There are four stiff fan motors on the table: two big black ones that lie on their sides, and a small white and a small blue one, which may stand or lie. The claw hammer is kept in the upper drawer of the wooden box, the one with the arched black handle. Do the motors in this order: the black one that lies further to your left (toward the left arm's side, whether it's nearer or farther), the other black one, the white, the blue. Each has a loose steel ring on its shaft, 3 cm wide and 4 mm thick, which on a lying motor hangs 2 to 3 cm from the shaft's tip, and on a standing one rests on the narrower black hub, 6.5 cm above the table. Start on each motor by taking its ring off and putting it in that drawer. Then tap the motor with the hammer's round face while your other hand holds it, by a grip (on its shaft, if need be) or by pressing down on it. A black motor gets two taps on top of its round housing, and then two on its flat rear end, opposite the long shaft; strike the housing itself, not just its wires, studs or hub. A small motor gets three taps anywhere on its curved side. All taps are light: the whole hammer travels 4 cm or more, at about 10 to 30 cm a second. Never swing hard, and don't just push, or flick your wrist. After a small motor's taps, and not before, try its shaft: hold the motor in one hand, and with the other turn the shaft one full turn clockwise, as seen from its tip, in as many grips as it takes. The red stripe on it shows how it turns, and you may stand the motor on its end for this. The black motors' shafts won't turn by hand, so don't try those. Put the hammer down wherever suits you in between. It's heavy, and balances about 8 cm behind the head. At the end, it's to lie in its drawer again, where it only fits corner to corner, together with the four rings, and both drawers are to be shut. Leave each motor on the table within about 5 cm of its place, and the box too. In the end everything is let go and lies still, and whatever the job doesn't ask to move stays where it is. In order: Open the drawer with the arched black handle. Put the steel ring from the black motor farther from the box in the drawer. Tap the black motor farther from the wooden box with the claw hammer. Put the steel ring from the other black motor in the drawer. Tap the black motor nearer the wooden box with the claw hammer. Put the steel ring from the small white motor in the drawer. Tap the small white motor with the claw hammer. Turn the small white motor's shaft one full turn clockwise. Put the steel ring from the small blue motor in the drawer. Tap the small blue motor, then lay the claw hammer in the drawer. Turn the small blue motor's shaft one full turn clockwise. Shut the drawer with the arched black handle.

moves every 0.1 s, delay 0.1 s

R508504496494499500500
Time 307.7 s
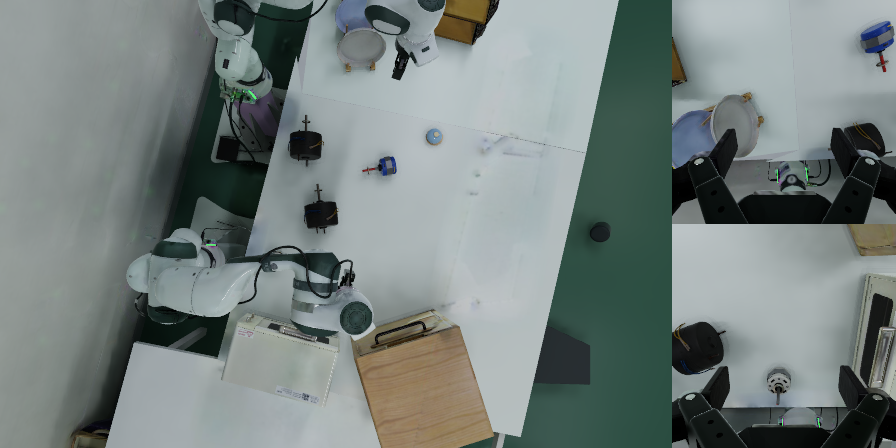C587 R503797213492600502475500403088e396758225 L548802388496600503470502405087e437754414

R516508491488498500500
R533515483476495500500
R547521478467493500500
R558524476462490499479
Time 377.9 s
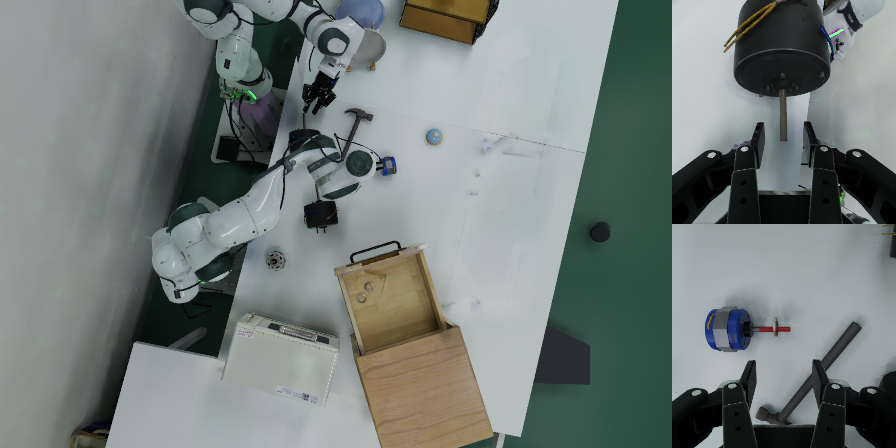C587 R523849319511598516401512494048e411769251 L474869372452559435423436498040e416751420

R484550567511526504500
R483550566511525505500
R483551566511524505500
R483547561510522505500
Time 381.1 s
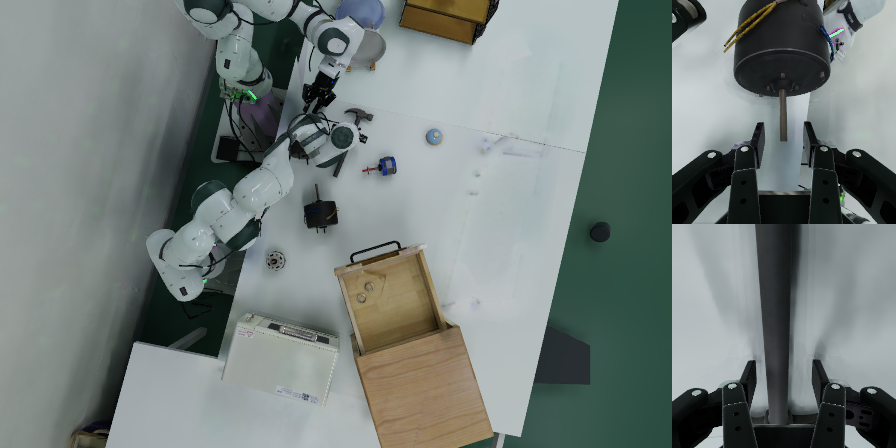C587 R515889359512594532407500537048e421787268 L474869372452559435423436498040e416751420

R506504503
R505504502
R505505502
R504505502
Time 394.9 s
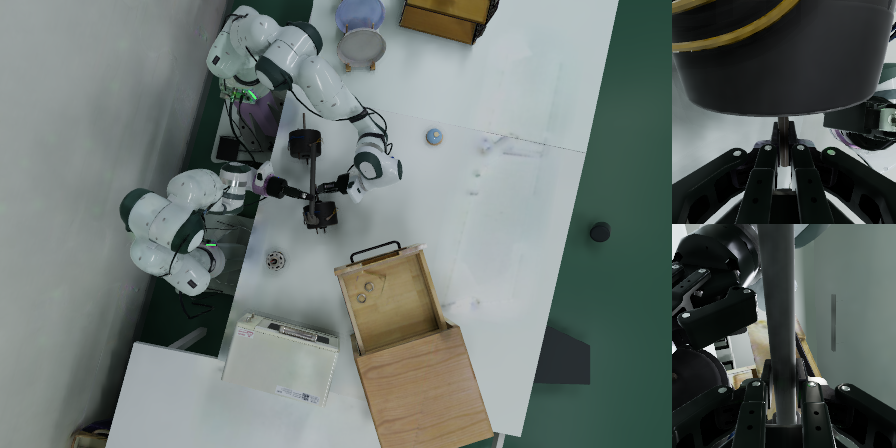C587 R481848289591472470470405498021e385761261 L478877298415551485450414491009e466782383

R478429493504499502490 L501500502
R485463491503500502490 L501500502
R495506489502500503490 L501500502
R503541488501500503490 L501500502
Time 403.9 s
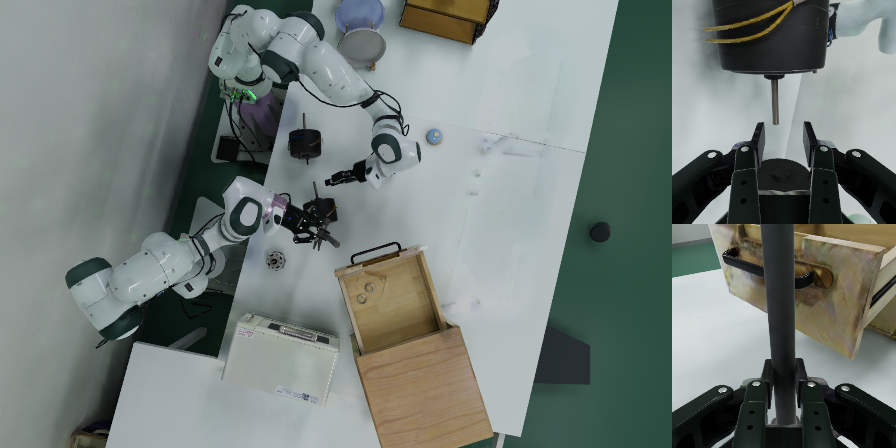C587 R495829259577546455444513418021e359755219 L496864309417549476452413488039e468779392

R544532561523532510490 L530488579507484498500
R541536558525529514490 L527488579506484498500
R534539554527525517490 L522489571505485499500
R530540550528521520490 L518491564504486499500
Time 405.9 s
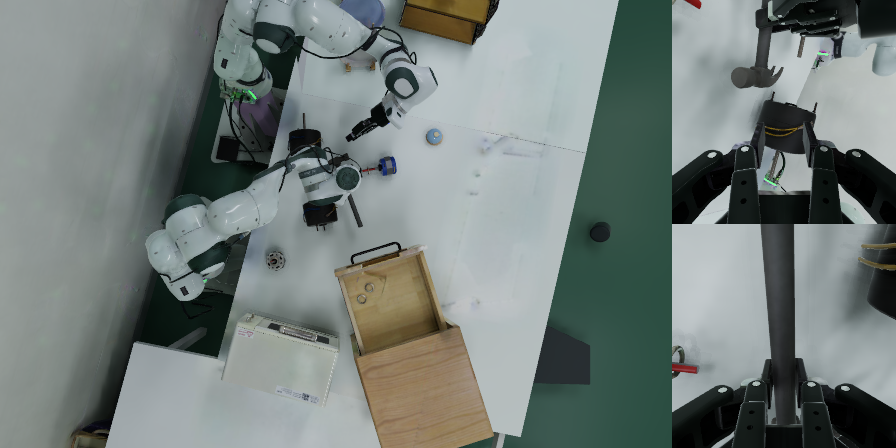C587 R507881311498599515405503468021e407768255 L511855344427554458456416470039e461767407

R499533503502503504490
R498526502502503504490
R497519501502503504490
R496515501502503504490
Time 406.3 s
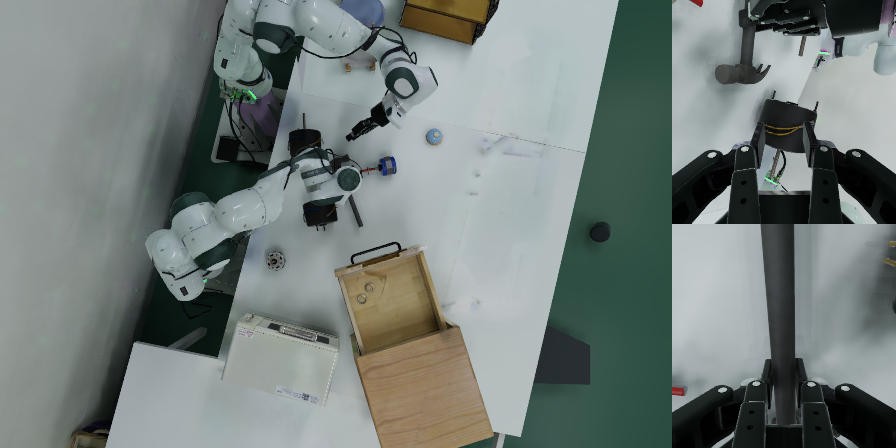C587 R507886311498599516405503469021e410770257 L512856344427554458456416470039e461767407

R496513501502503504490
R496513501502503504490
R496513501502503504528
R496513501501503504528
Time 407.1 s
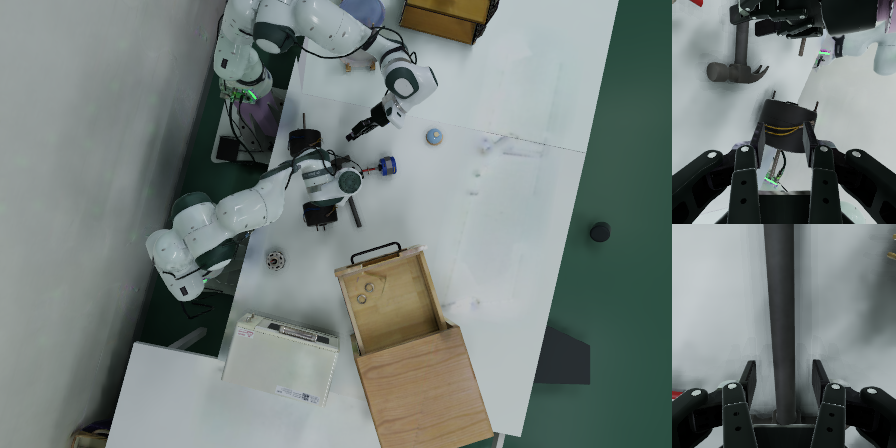C587 R507888311497598518404502471049e411771257 L512856344427554458456416470039e461767407

R498507499
R499502500
hold
R500497500
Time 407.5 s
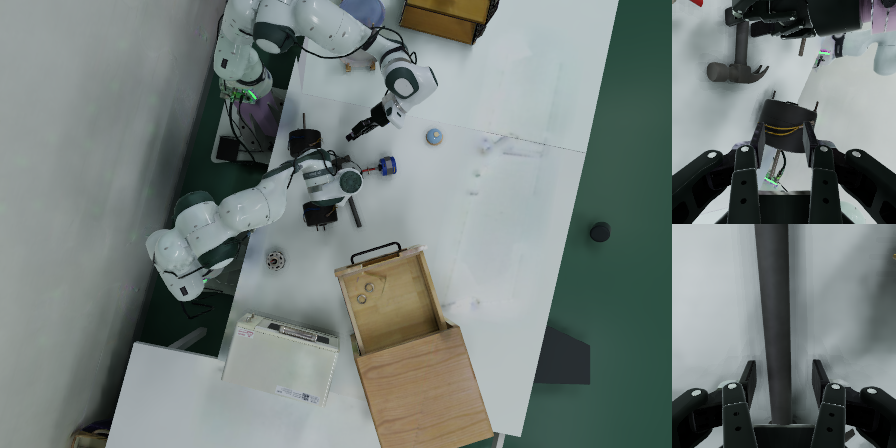C587 R506890311495598517404500471049e412772258 L512856344427554458456416470039e461767407

R500498499
hold
hold
hold
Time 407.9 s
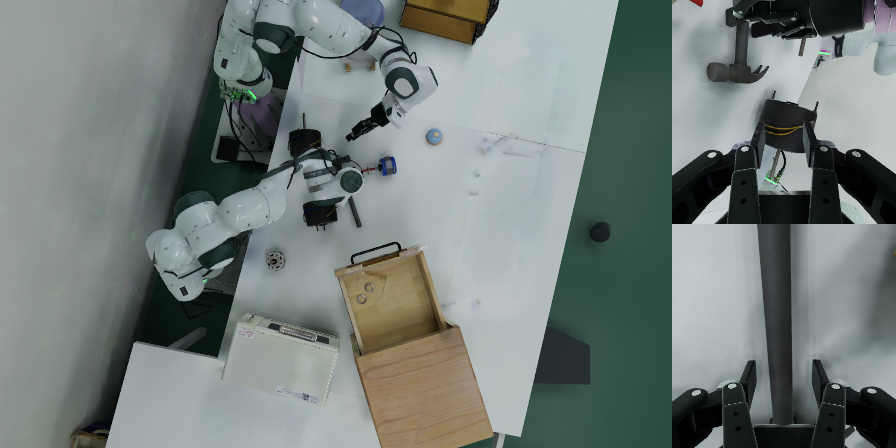C587 R507890311495598517404500471049e411771257 L512856344427554458456416470039e461767407

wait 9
R499489497
R499478495
R493458488498501500500
R487440482496502501500
R474431473493505502500
R463428467490508503500
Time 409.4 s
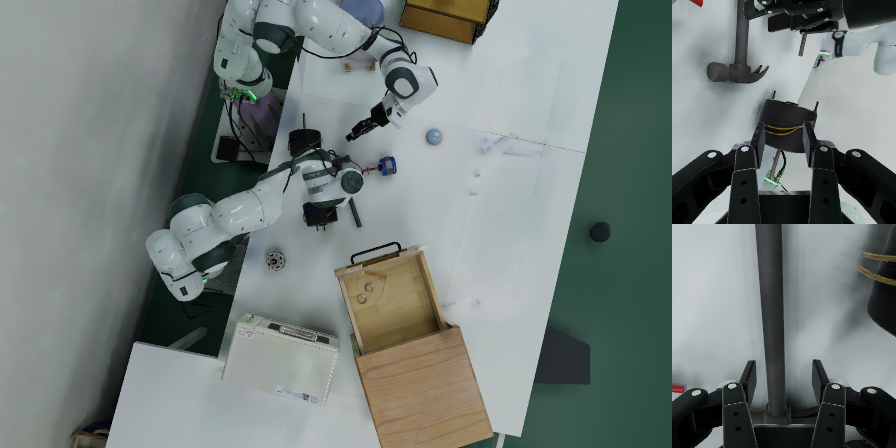C587 R505877307493599514405498470049e406767254 L512856344427554458456416470039e461767407

R453434461487509503500
R445442457485510503500
R441451452484511503500
R439457449483512502500
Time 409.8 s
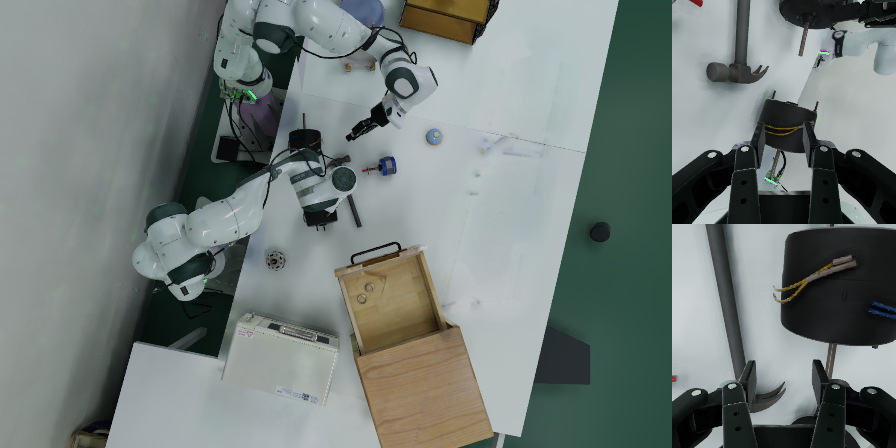C587 R493857294489599501403490477049e394759246 L511856344427554458456416470039e461767407

R438466445483513501500
R437471443482513499500
R436481441482513498500
R436487439481513497500
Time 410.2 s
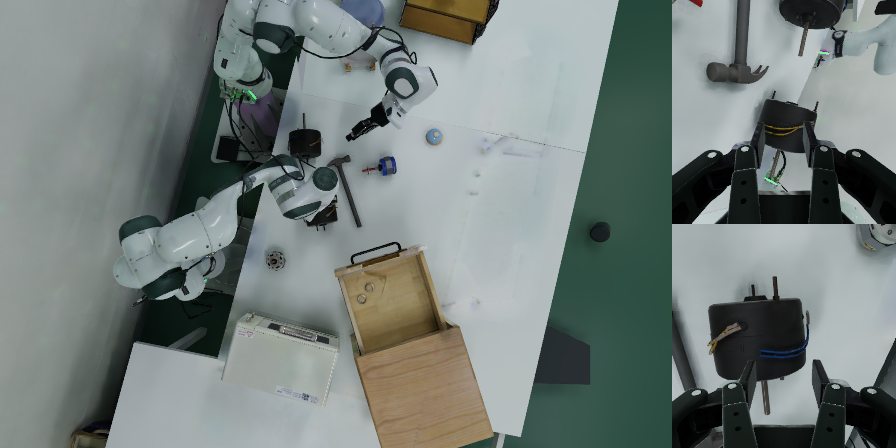C587 R476847276486598483402484491049e380754237 L511856344427554458456416470039e461767407

R437498438481513495500
R438505438480513493500
R441517439481512491500
R443525439481512490500e443503478
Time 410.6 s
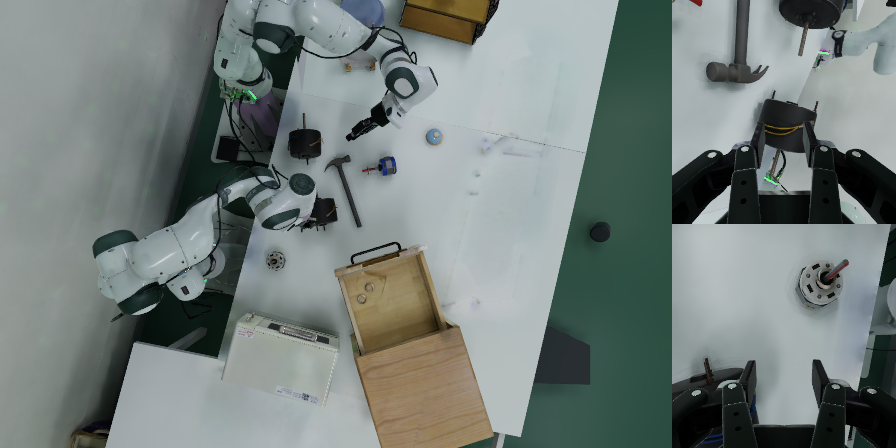C587 R459847257485592465401486506049e367753229 L511855344427554458456416470039e461767407

R450531445483510490500e449505484
R457535450485509490500
R470531465489506490500
R481525476493504491500
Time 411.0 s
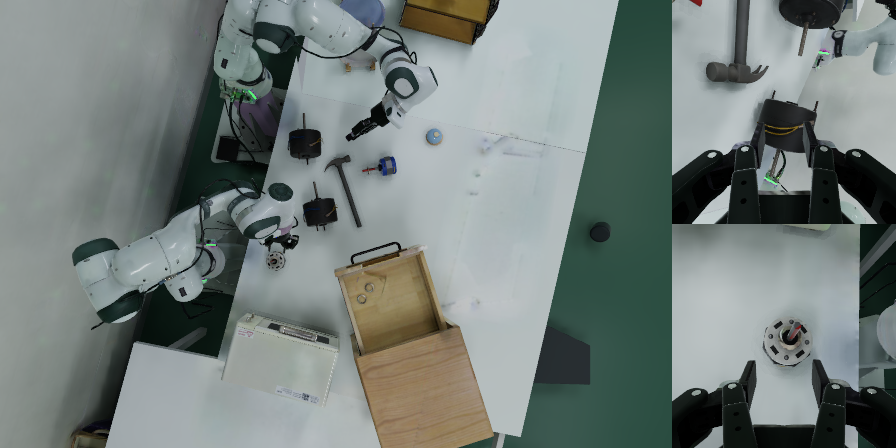C587 R445856240485585450402493517049e356753225 L511855344427554458456416470039e461767407

R491516489497502492500
R498508496499501493500
R502504501500501494500
R504503502500501495500
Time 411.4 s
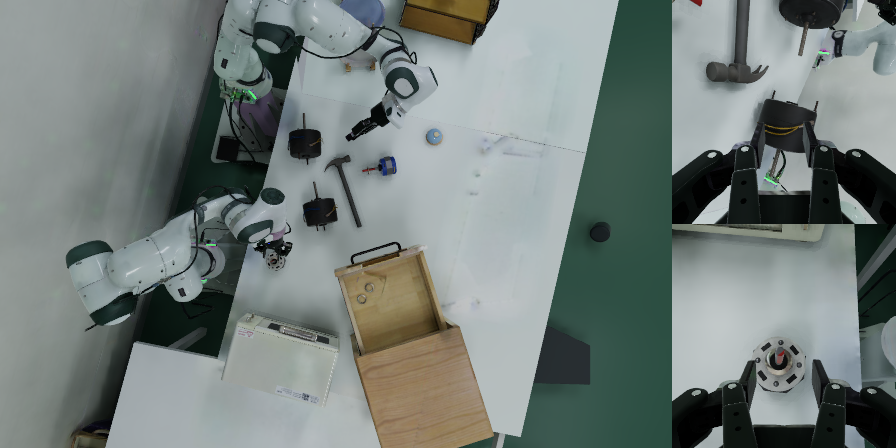C587 R442859237487584448402496519049e352754224 L511856344427554458456416470039e461767407

R504503503500500495500
R504503503501500496500
R503503502501500497500
R501501501
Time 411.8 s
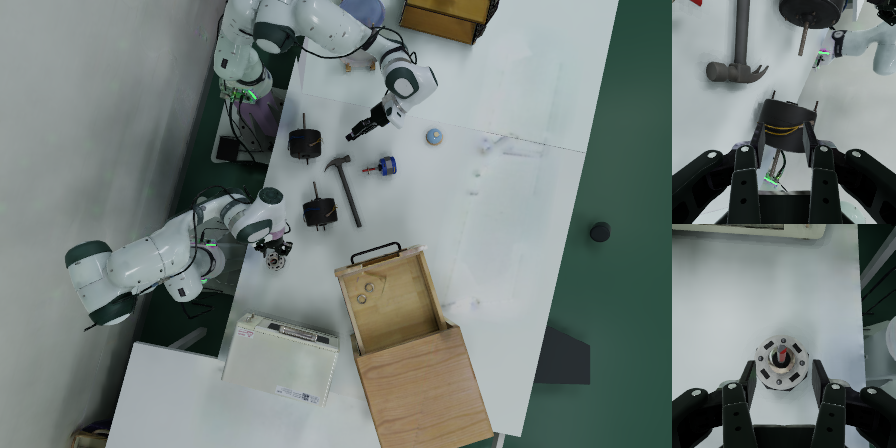C587 R443859237489585448402499519049e352754224 L511856344427554458456416470039e461767407

hold
hold
hold
hold
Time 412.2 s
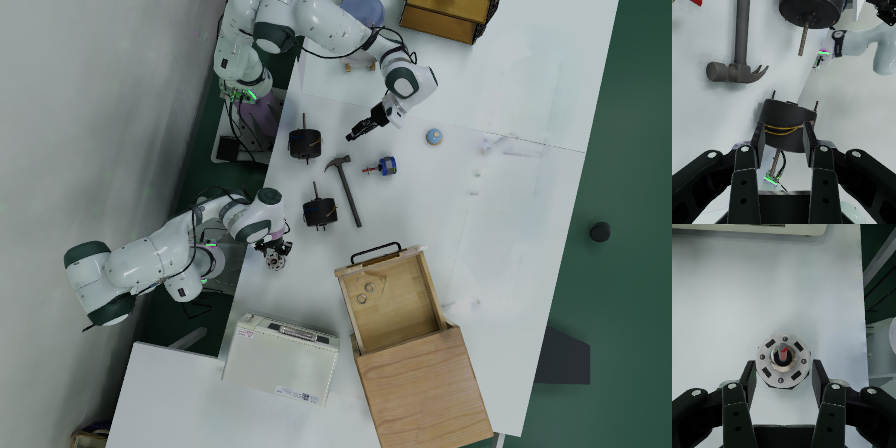C587 R443859237490585448402500519049e351754224 L511855344427554458456416470039e461767407

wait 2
R500505498
R500510496
R499520491
R498528487
R497534485
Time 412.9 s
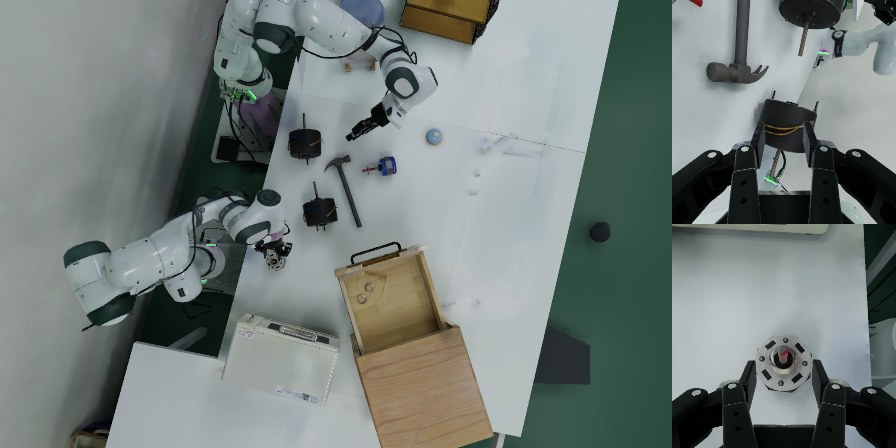C587 R443863236491585448402500518049e351754224 L512855344427554458456416470039e461767407

R497536485
R498533488
R500528492
R501520496
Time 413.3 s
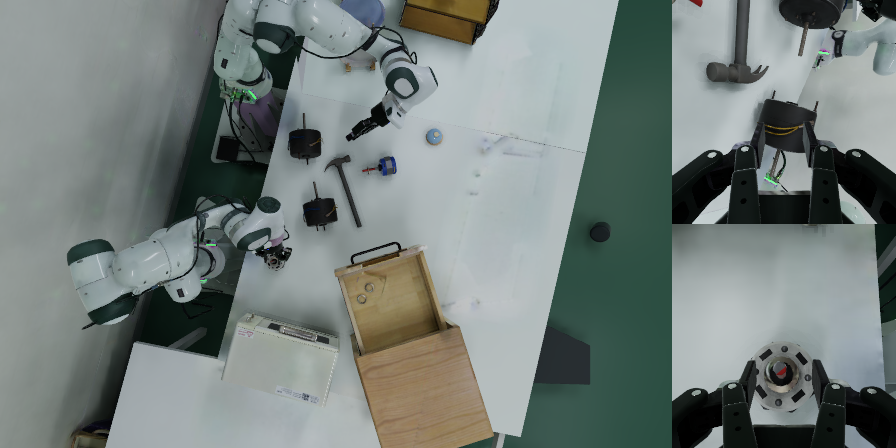C587 R442873232491585448402500518049e353754225 L512855344427554458456416470039e461767407

R502514498
R502509499
R502505499
R502504499
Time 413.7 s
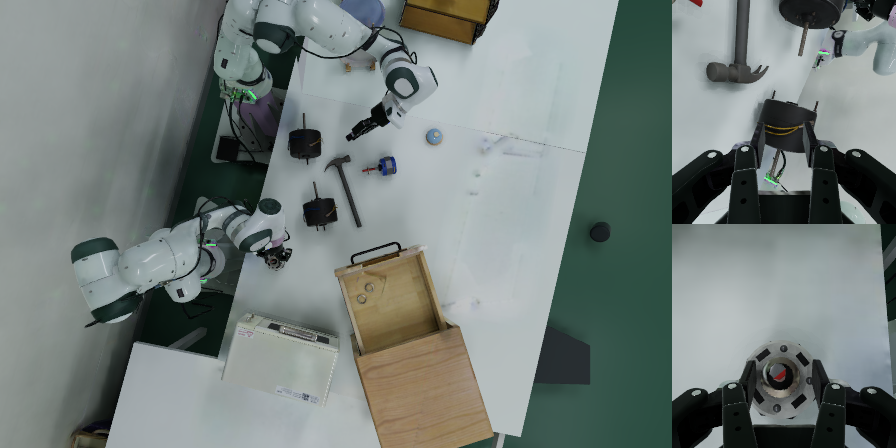C587 R441875232491585448402500518049e355753226 L512855344427554458456416470039e461767407

R502503499
R502503499
R502503499
R502502500499501500460
R502501500499500500460
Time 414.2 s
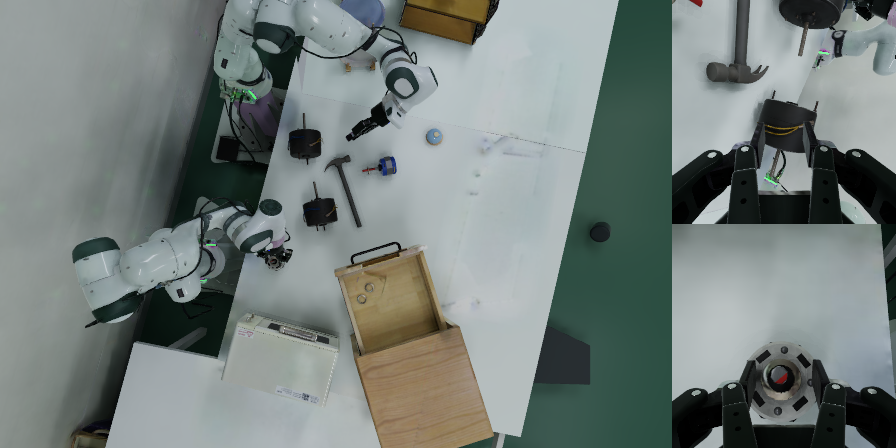C587 R442876231490585448402500519048e356753226 L512855344427554458456416470039e461767407

R502501501499500500460
R501501502500500500469
R500501503500500500469
R500501503500500500469
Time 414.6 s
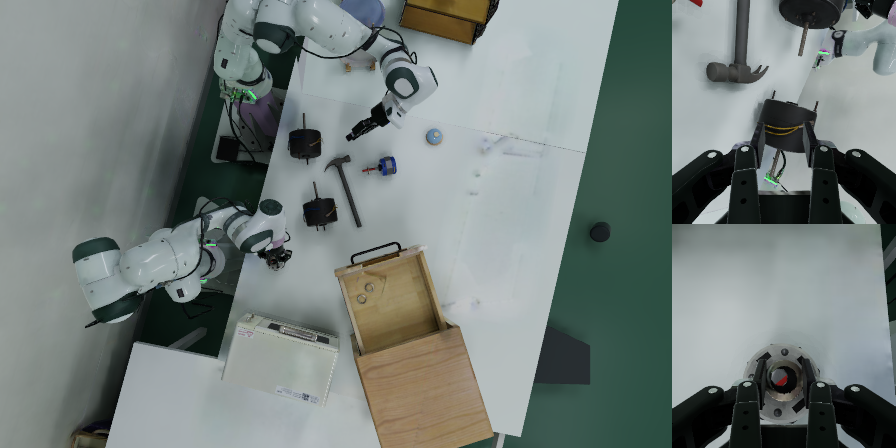C587 R442875231490585448402500519032e356753226 L512855344427554458456416470039e461767407

R500501503
R500501503
R500501503
R500501503
R500501503
R500501503
R500501503
R501501503
R501501503
R500501503
R501501503
R500501503
R501501503
R500501503
R501495503
R501490503
R501479503
R500469503
R498460502
R495455502
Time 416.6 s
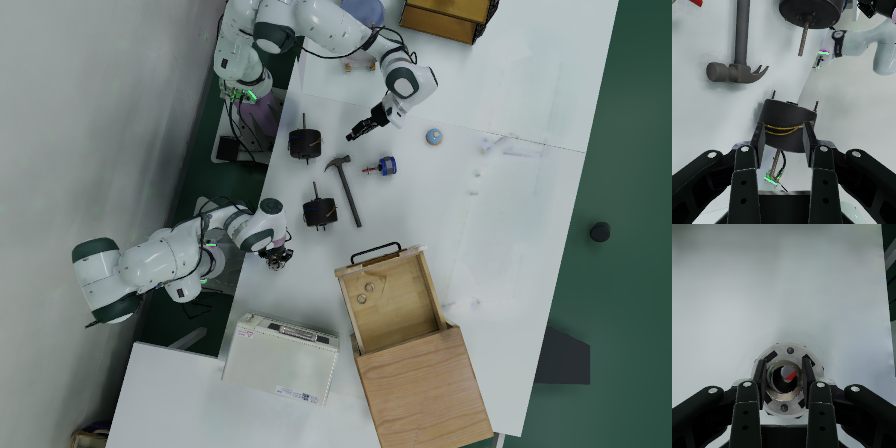C587 R444871231491584447402502520032e354754225 L512855344427554458456416470039e461767407

R493450502
R493447503502499502490
R498439502505501502490
R503433501507503502490
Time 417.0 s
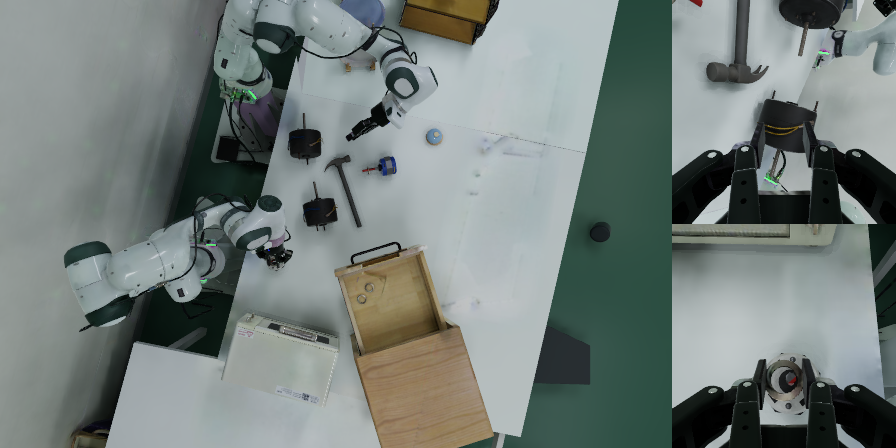C587 R444859231491584446402503521032e349755223 L512855344427554458456416470039e461767407

R515428497512507501490
R524426493516512501490
R534427488519516501490e514496510
R541428486521519501490e527493515
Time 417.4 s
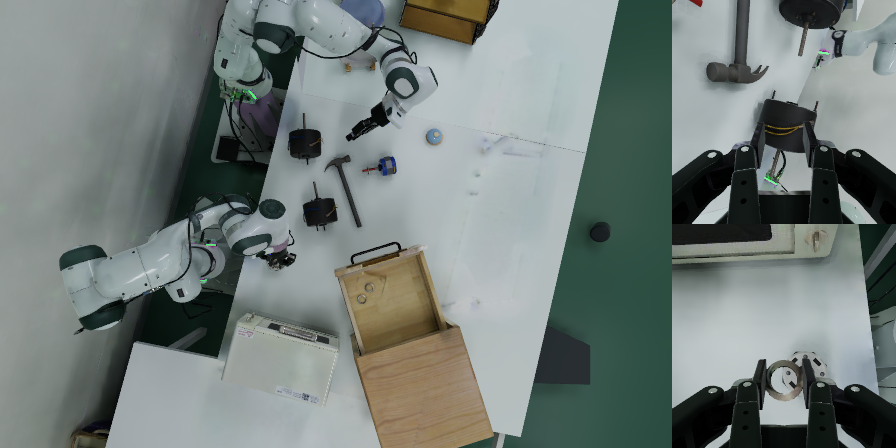C587 R452839229490590457405504532032e348755222 L512855344427554458456416470039e461767407

R548433486522520501490
R554437488522521500490
R560442488523523499490
R564445488523524498490
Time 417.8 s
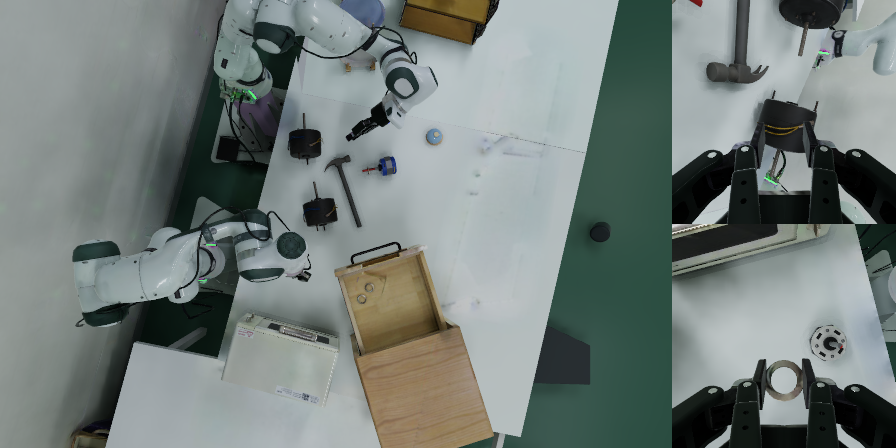C587 R467821224488597480416501553032e357754224 L512855344427554458456416470039e461767407

R568449486523525496490
R571452485522526494490
R575460485521528492490
R577466485520529490490
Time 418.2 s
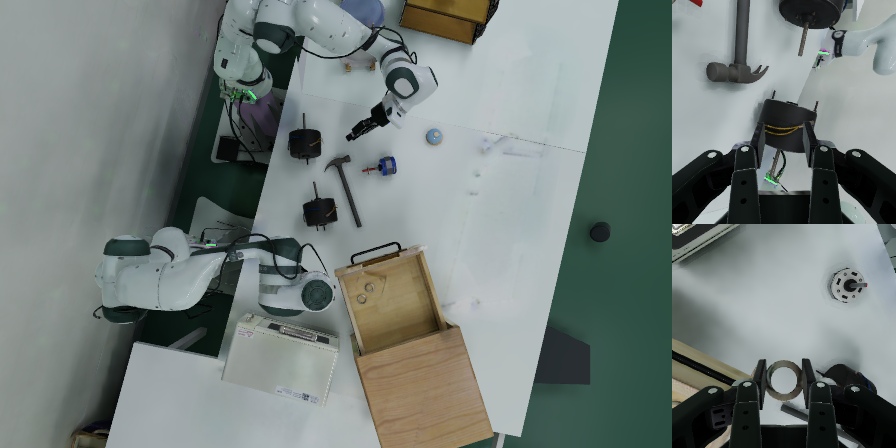C587 R488809218495600505433493574032e373753226 L512855344427554458456416470039e461767407

R579478484519528488490
R580488483517527486490
R571503485514523487490
R561514489512520488490
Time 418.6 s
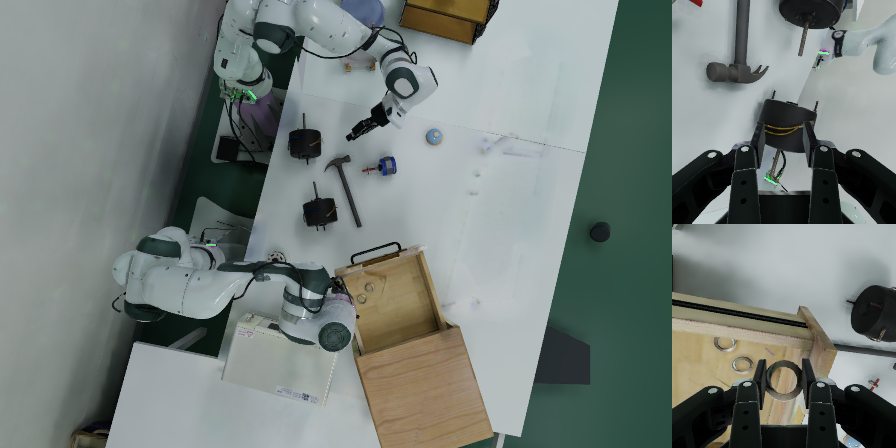C587 R511808212512597520455487588032e387755227 L512855344427554458456416470039e461767407

R542525496509514491490
R527532501507509494490
R512537505505504496490
R504539508505502497490
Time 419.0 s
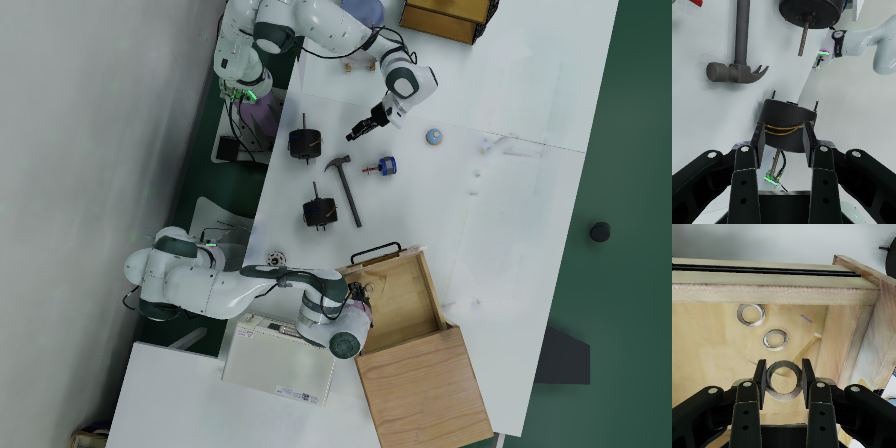C587 R524820210521595522465486593032e394757227 L512855344427554458456416470039e461767407

R500535509504500497490
R498530510504499497490
R497518510504498497490
R496508509504497497490
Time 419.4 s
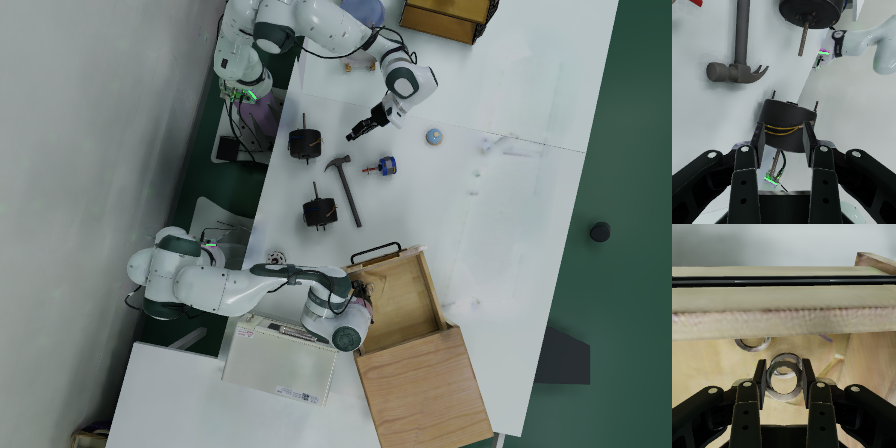C587 R525834210521595522468486594032e395758228 L512855344427554458456416470039e461767407

R496498508504497497490
R496492508504497497490
R496492507504497497490
R496492507503497497490
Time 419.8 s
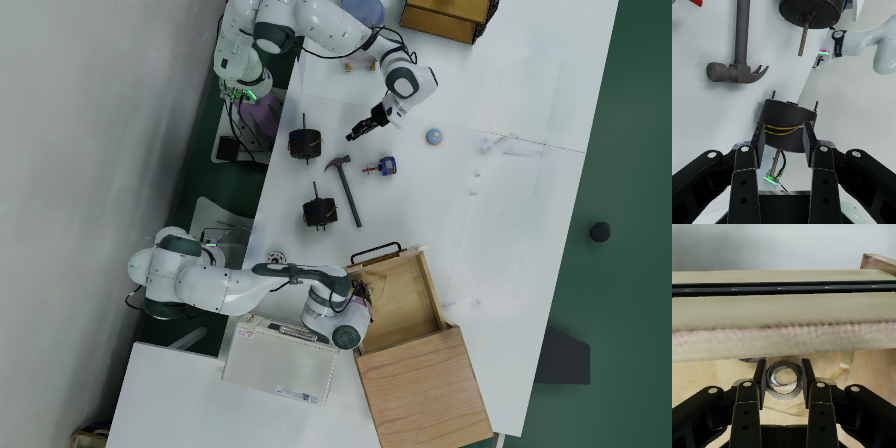C587 R525835211521595522468485594032e395758228 L512855344427554458456416470039e461767407

R495492507503497497517
R495492507503497497517
R495492507503497498517
R495493505502498498512
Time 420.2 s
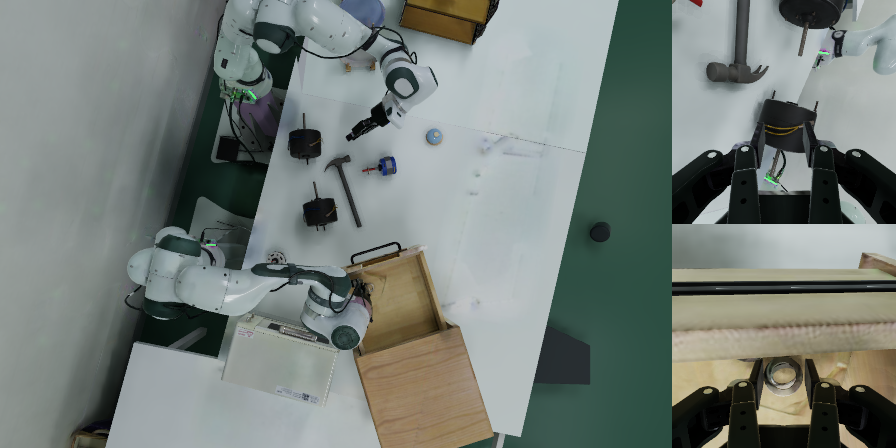C587 R525835212522595524466484593049e395758228 L512855344427554458456416470039e461767407

R496494503
R497497502
hold
hold
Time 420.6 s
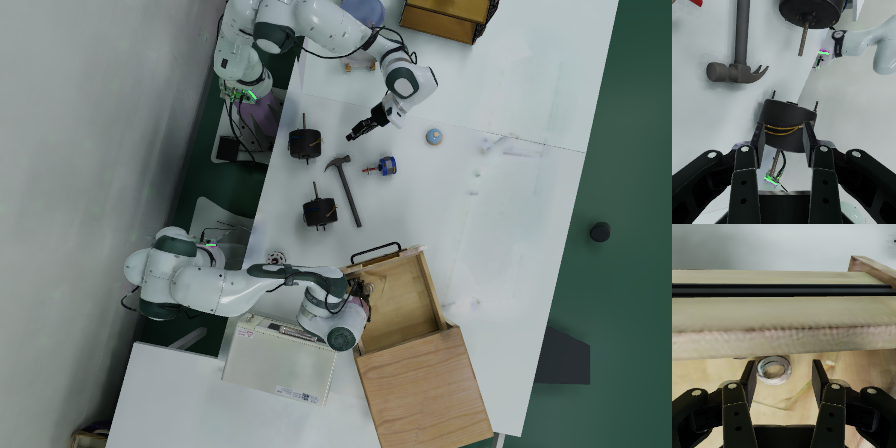C587 R523833213523594525465484592048e393757228 L512855344427554458456416470039e461767407

R502501499
R502501499
R503501498
R502501498
R502501498
R502501499
R502501499
R502501499
R502501499
R502500499
R502499499
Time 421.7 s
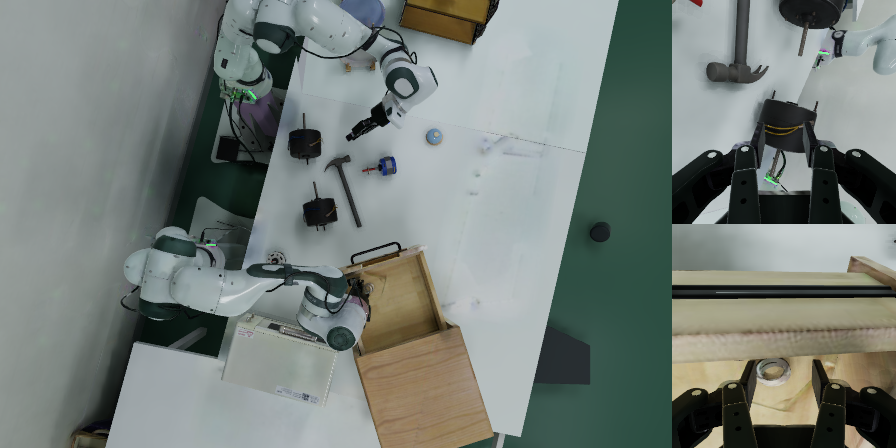C587 R523834213523594525465484592048e393757228 L512855344427554458456416470039e461767407

R501499499
R501498499
R501499499
hold
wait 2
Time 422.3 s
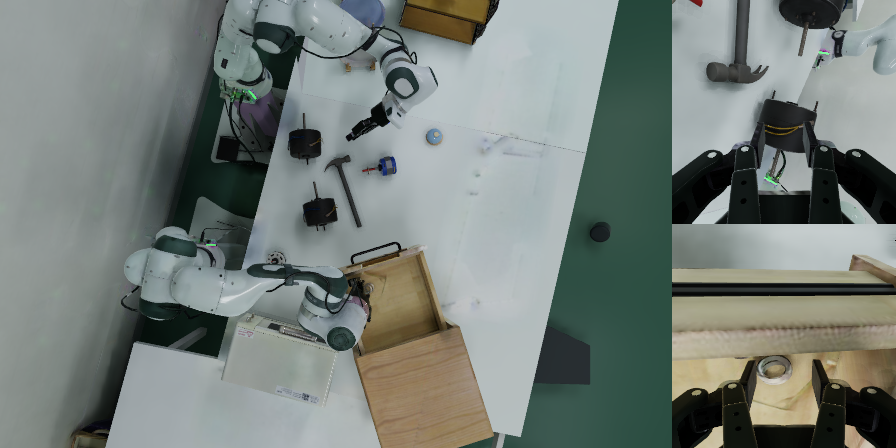C587 R524833212523594525465484592048e393757228 L512855344427554458456416470039e461767407

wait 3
R499487500
R498474499
R497452501
R494434502
R492432514500499501500
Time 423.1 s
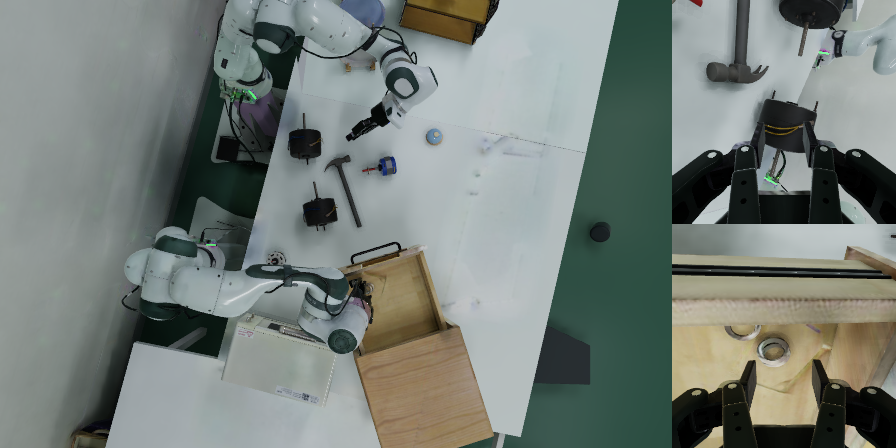C587 R525823213524593526464484592048e393757227 L512855344427554458456416470039e461767407

R490436525499498502500
R489455545497496502500
R491472561495494502500
R493490573494490502500
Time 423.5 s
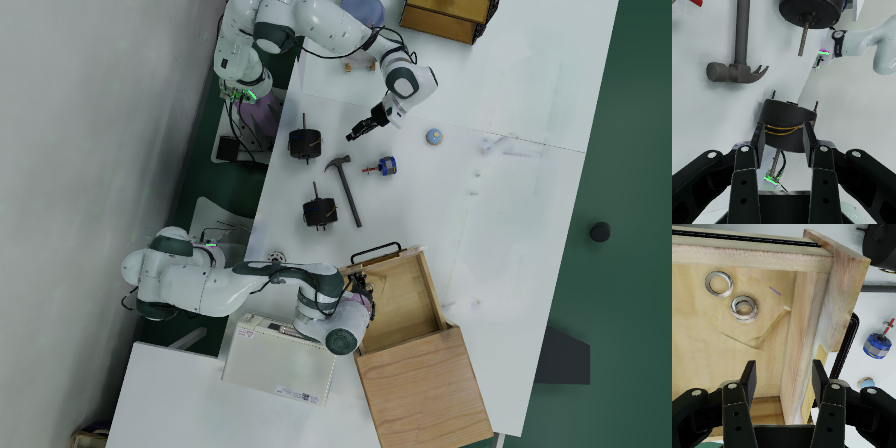C587 R524806224523593528459483590048e391756229 L512855344427554458456416470039e461767407

R494502578493486502500
R496514576493483501500
R498521572492480501500
R501532568492477500500
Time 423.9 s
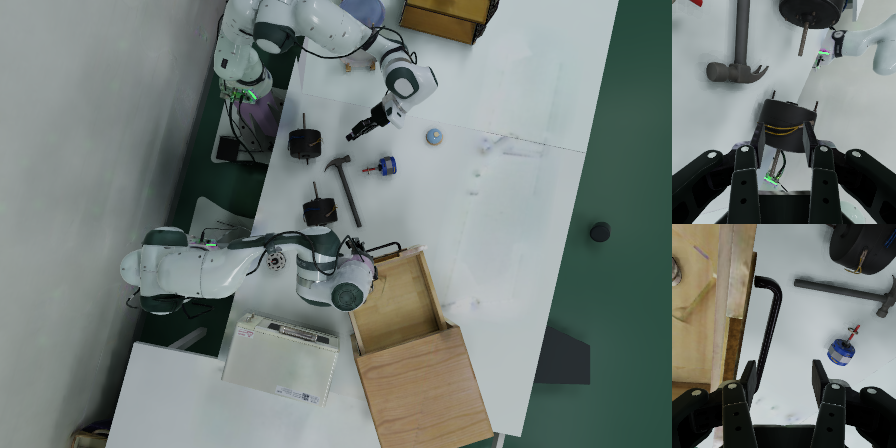C587 R522808250517595528444486582048e392757233 L512855344427554458456416470039e461767407

R504539565491474498500
R505546562491471497500
R504550560491469497500
R500555557492468497500
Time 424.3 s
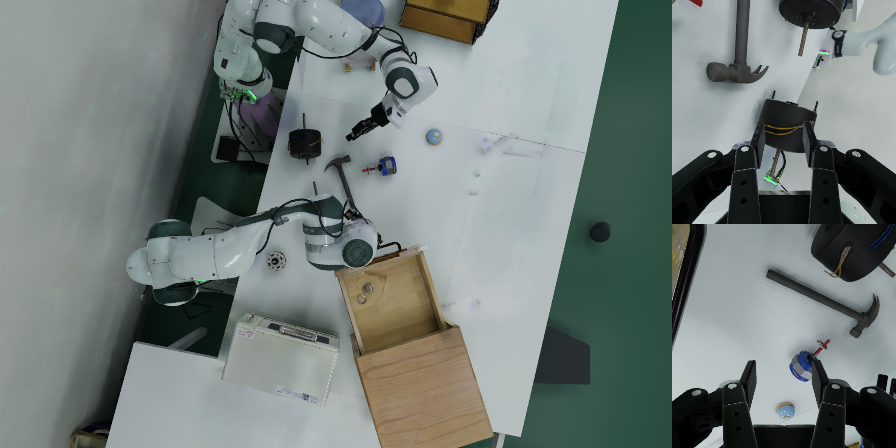C587 R523820272510596526423491564048e397759238 L512855344427554458456416470039e461767407

R498558555492467496500
R493561551493466496500
R489563548493465496500
R484564544494464496500
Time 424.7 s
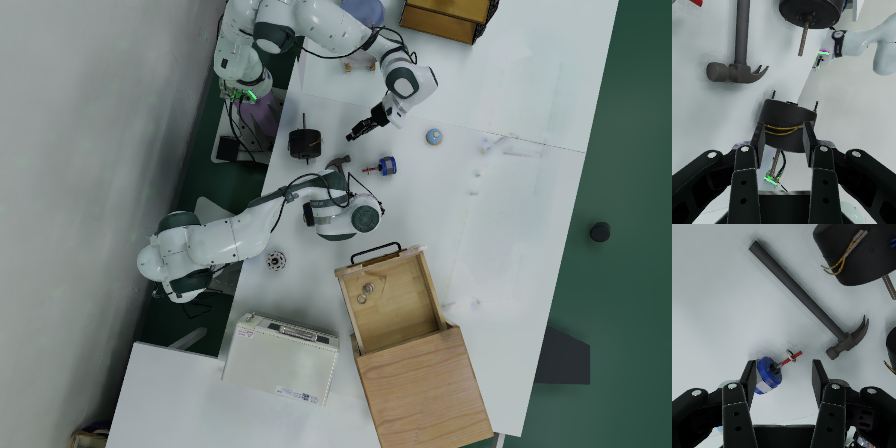C587 R521838290503597524407495535048e403763244 L512855344427554458456416470039e461767407

R481566542494463496500
R477568536495463496500
R474570532495463496500
R474566524495466496500
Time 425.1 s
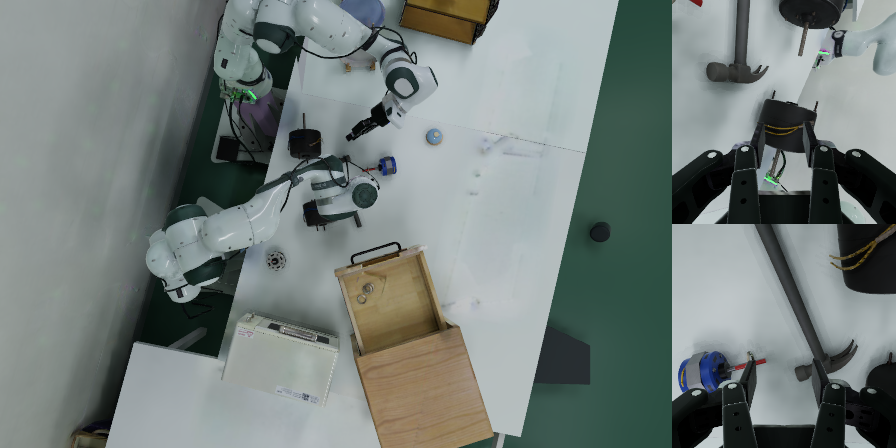C587 R516858304497598522400497500048e408766249 L512855344427554458456416470039e461767407

R474561518496468496500
R479545510496475496500e504503503
R484532505497481496500
R490516500498488497500
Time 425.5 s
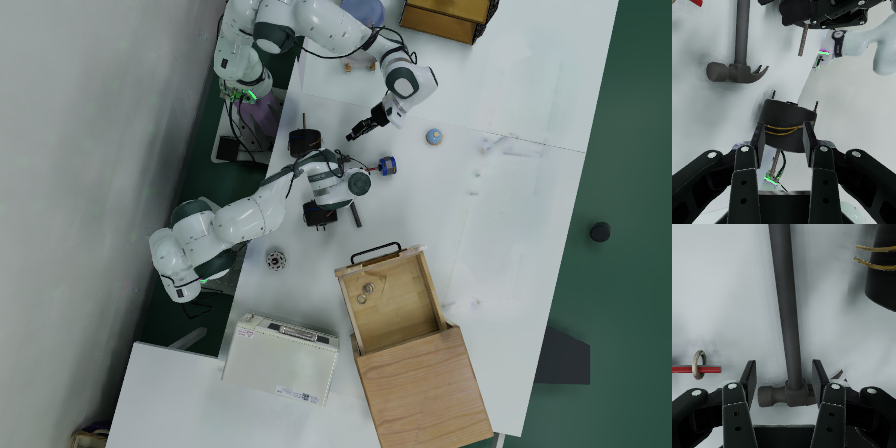C587 R509875310493598519403498474048e411769251 L512855344427554458456416470039e461767407

R494506496498492497500
R496501494498495497500
R497500495498496497500
R496500495498497497500
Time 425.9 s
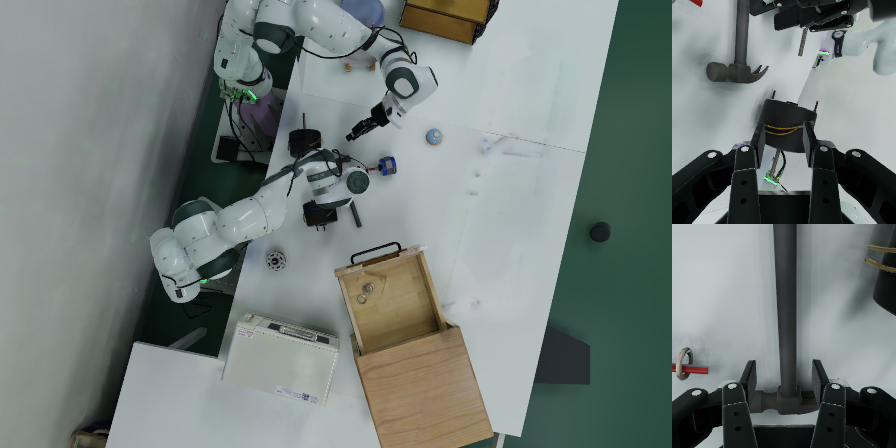C587 R509877310493598519405498470048e412770251 L512855344427554458456416470039e461767407

R495500495498497498500
R495499496498498498500
R495498496
R496497497
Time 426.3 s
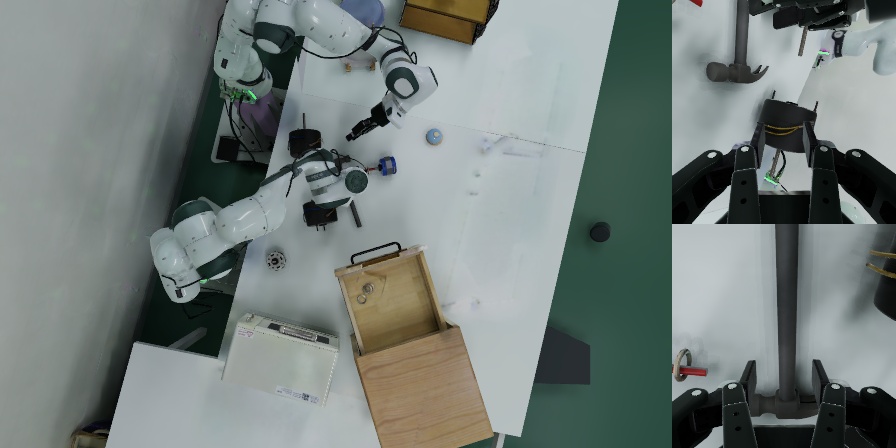C587 R508877310494598517405500468048e411769251 L512855344427554458456416470039e461767407

R497497498
R499498499
hold
hold
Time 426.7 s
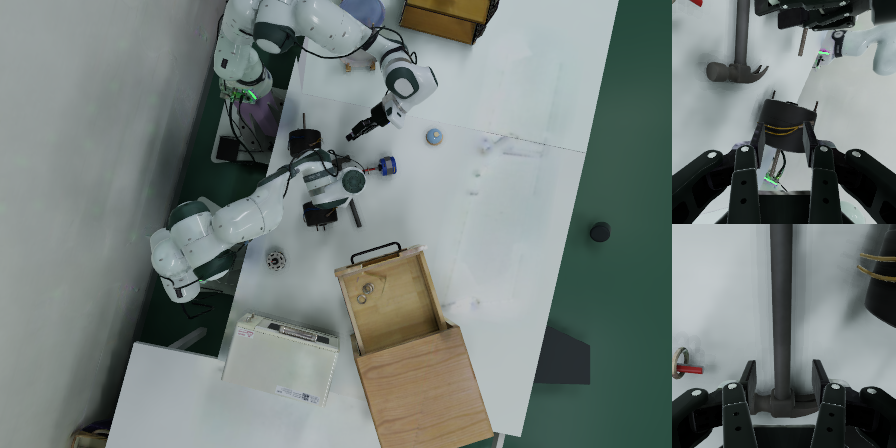C587 R507876309495598517405500468048e410768251 L512855344427554458456416470039e461767407

R501502501
R501502501
R502502501
R502501501
R502501501
R502501501
R502501501
R502501501
R502501501
R502501501
R502501501
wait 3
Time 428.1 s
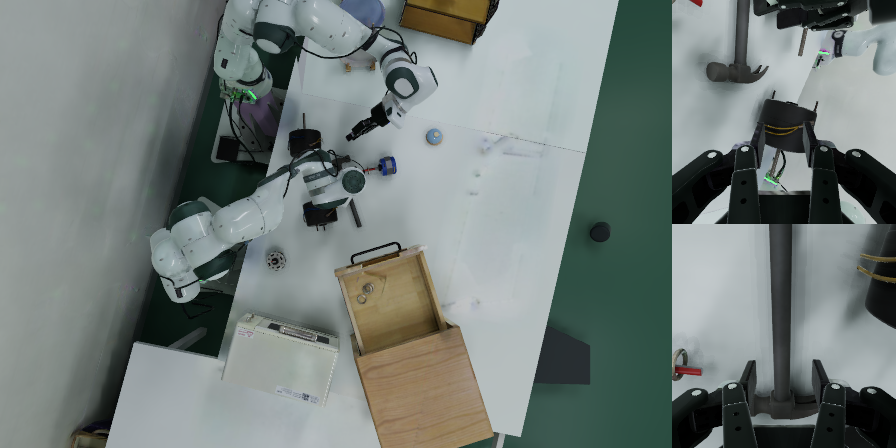C587 R508877309495598517405500468048e410768251 L512855344427554458456416470039e461767407

hold
hold
hold
hold
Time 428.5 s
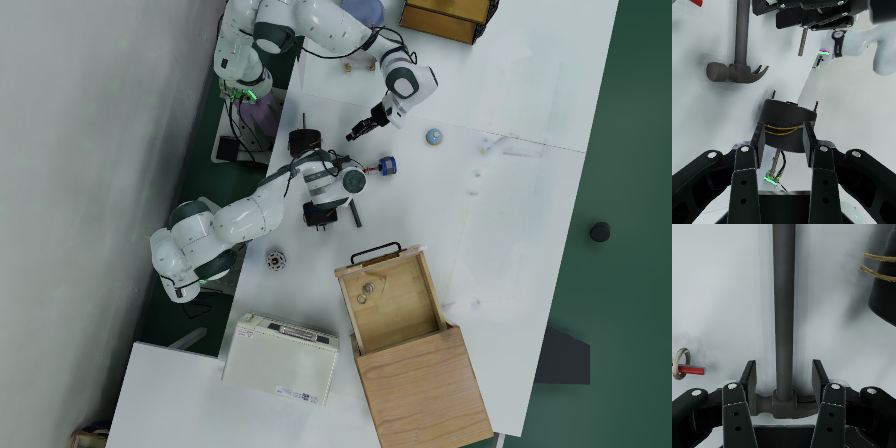C587 R508877309495598517405500468048e411769251 L512855344427554458456416470039e461767407

hold
R499505500
R498511501
R498523503
R498532505
R498534506
R497532506
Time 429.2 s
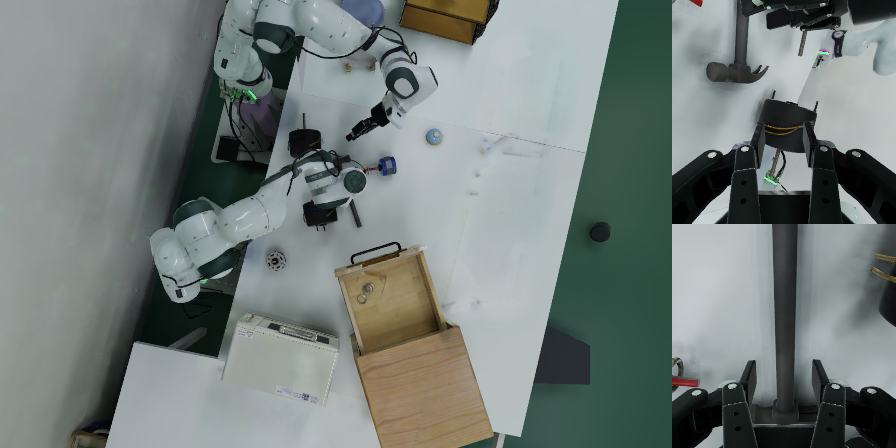C587 R508884310494598516405500468048e413771252 L512855344427554458456416470039e461767407

R496523505
R496514503
R496506502
R496501501
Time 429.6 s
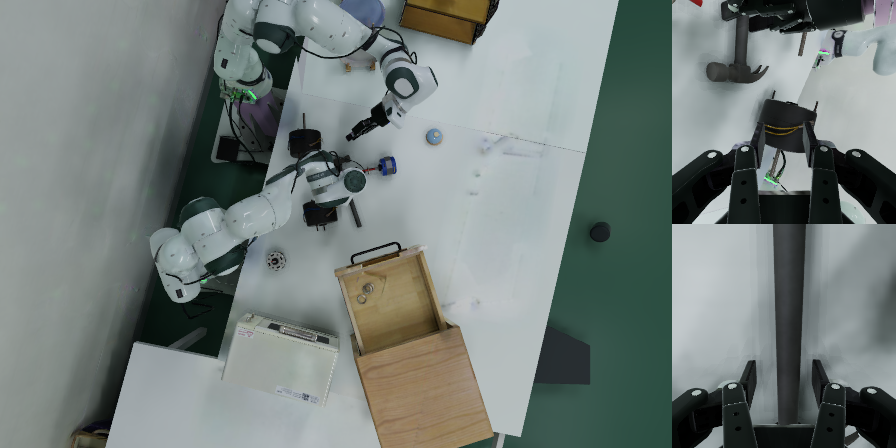C587 R508890311494599516405499468048e415773253 L512855344427554458456416470039e461767407

R496500501
R495500501
R495500501
R495499501
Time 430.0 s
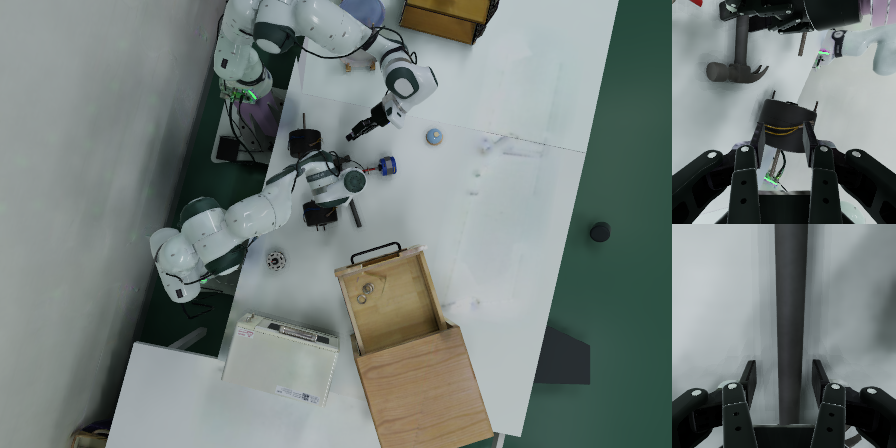C587 R508891311494599516405500468048e415773253 L512855344427554458456416470039e461767407

R495498500500500500460
R496498500500500500460
R497498500500500500460
R498500500500500501469
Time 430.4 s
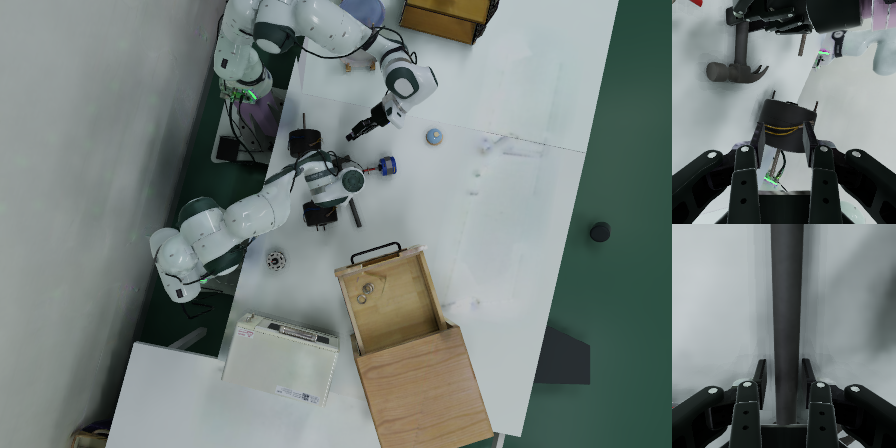C587 R507890311495599516405500468021e415773253 L512855344427554458456416470039e461767407

R499501500500500501480
R499501500500500501480
R499501500500500501480
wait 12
R500494500
